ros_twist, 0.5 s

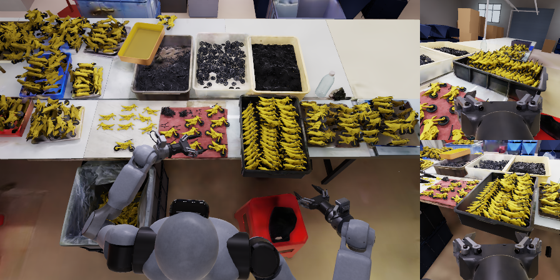R 300 -451 206, 74 32 -59, 39 -92 -1, 90. L 525 3 170, 43 -86 -30, -87 -48 14, 90. Camera -85 -47 1274, 49 1 -87, 5 -100 1

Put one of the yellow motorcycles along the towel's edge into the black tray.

right_twist: {linear: {x: 0.000, y: 0.000, z: 0.000}, angular: {x: 0.00, y: 0.00, z: 0.00}}
right_gripper: {position: 0.090}
left_twist: {linear: {x: 0.042, y: -0.031, z: -0.114}, angular: {x: 0.56, y: 0.07, z: -0.33}}
left_gripper: {position: 0.090}
